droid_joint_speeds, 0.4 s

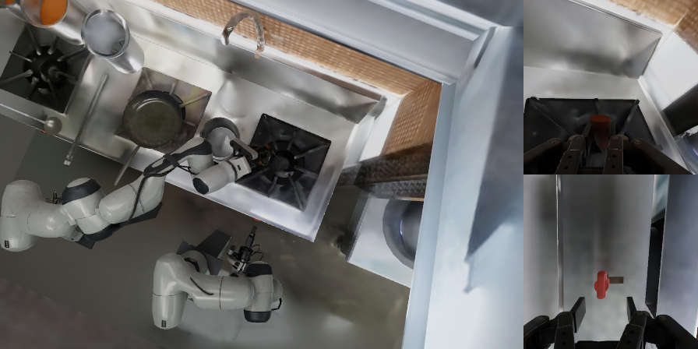R joints -65 88 -15 -118 101 67 65, 264 -500 -163, 99 10 3, -4 6 100, 54. L joints -66 61 29 -68 12 176 -74, 636 -392 196, 71 -43 -55, -21 -88 42, 23. Camera 470 -450 1383, 5 3 -100, 44 -90 0

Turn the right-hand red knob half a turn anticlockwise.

[-0.03, -0.01, 0.01, 0.00, -0.03, 0.02, -0.02, 0.38, 0.00, 0.00, 0.00, -0.01, 0.01, 0.03, -0.02, 1.00]
